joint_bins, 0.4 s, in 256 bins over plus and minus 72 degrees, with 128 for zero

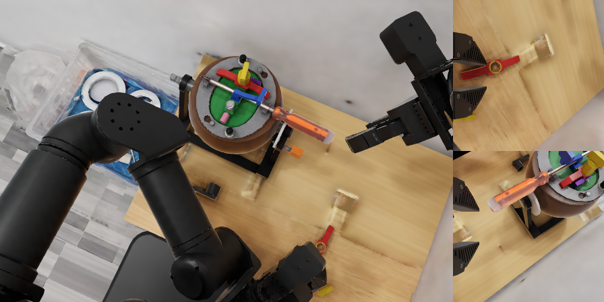R joints -146 -19 150 -89 -112 50 44, 467 -142 237, -7 24 -97, 82 -55 -19, 43. L joints 101 173 64 -127 116 -17 79, 248 -181 45, 45 -38 -81, -49 -86 13, 31. Camera 211 -4 884, 21 9 -97, 42 -91 0

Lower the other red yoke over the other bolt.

128 128 128 128 128 128 128 103 129 128 127 129 127 128 128 75
